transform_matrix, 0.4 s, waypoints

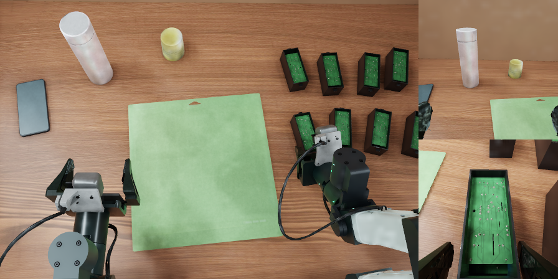R 325 -198 35, 80 14 -58, 17 -98 0, 58. L 242 246 198, 100 -1 -8, -1 -100 -1, 94. Camera 45 49 863, 35 -1 -94, -2 -100 1
right matrix: 0.576 0.174 0.799 0.325 0.102 -0.985 0.141 -0.198 0.811 0.000 -0.585 0.035; gripper: 0.058
left matrix: 0.079 -0.014 0.997 0.242 -0.009 -1.000 -0.014 0.246 0.997 -0.008 -0.079 0.198; gripper: 0.094

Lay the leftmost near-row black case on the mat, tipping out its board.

right matrix: 0.577 0.171 0.798 0.325 0.097 -0.985 0.140 -0.198 0.811 -0.003 -0.586 0.025
